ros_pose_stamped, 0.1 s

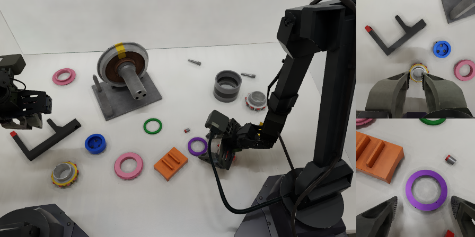R 227 -133 32, 35 61 -71, 86 -51 -1, 67. L 260 294 205, 16 1 -99, -2 -100 -1, 19. Camera -119 -3 715, 56 -8 -83, -15 -99 -1
right_pose: {position: {x: 0.2272, y: -0.1330, z: 0.0322}, orientation: {x: -0.806, y: -0.454, z: -0.329, w: 0.193}}
right_gripper: {position: 0.0671}
left_pose: {position: {x: 0.2597, y: 0.2939, z: 0.2047}, orientation: {x: -0.997, y: 0.009, z: -0.082, w: 0.004}}
left_gripper: {position: 0.0188}

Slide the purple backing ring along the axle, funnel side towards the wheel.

right_pose: {position: {x: 0.2323, y: -0.1301, z: 0.0299}, orientation: {x: -0.804, y: -0.454, z: -0.332, w: 0.192}}
right_gripper: {position: 0.0676}
left_pose: {position: {x: 0.2599, y: 0.2938, z: 0.2048}, orientation: {x: -0.997, y: 0.009, z: -0.083, w: 0.004}}
left_gripper: {position: 0.0184}
